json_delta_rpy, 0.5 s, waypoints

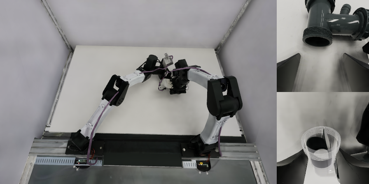R 369 -226 26, 14 18 -97, 97 16 17, 51. L 486 -189 25, 18 -94 -28, -97 -21 10, 87. Camera -120 20 846, 49 1 -87, 2 -100 0

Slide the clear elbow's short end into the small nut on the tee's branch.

{"right": {"position": {"x": -2.0, "y": 1.2, "z": -0.5}, "rotation": {"roll": 0.1, "pitch": 0.4, "yaw": 0.0}, "grip": 0.12}, "left": {"position": {"x": -0.9, "y": 48.0, "z": 104.0}, "rotation": {"roll": -2.3, "pitch": -3.9, "yaw": 1.3}, "grip": 0.99}}
